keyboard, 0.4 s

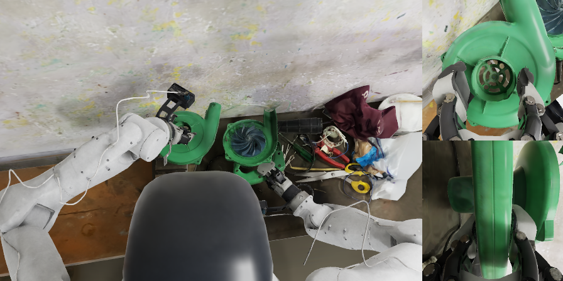R 154 1097 361, -68 12 73, -5 -99 13, 32. L -93 914 418, 30 84 46, 84 0 -55, 63. Camera 1208, -1 92 39, 100 1 0

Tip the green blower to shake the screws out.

R> f5 i2 q2 j1 x32 L> d9 r1 w2 x41
